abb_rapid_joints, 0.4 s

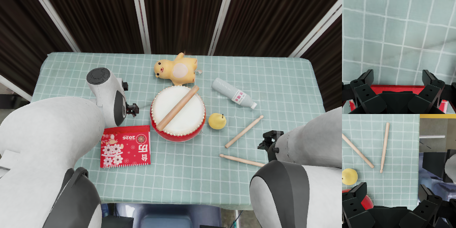R joints 0 -40 0 -154 -1 113 46, 328 -252 306, -3 -1 -100, -100 1 3, 85. L joints -27 26 23 -130 -22 152 -41, 527 231 40, -1 0 -100, 17 -99 0, 84. Camera 248 -5 844, 35 3 -93, 9 -100 0
T_ROB_R: MoveAbsJ [0.3,-39.7,-0.1,-153.8,-0.9,112.8,46.1], vmax, fine, tool0;
T_ROB_R: g_MoveTo 84.9;
T_ROB_L: MoveAbsJ [-27.3,25.8,23.2,-130.4,-21.8,152.2,-41.1], vmax, fine, tool0;
T_ROB_L: g_MoveTo 84.5;

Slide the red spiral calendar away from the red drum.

T_ROB_L: MoveAbsJ [-27.8,25.5,23.5,-130.8,-21.3,152.3,-41.5], vmax, fine, tool0;
T_ROB_L: g_MoveTo 85.0;
